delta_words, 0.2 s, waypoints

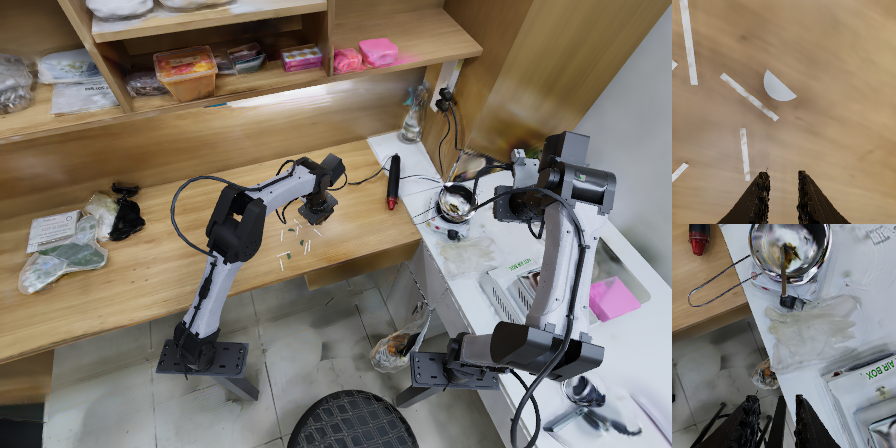R 371 595 431, 1 88 47, 100 3 -6, 20. L -24 870 584, 7 99 11, 72 -13 68, 17. Camera 917, 2 84 55, 100 -3 0

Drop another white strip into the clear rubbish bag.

R right 0 open 1 L left 4 down 2 near 13 tipnear 4 ccw 1 tipleft 2 close 1
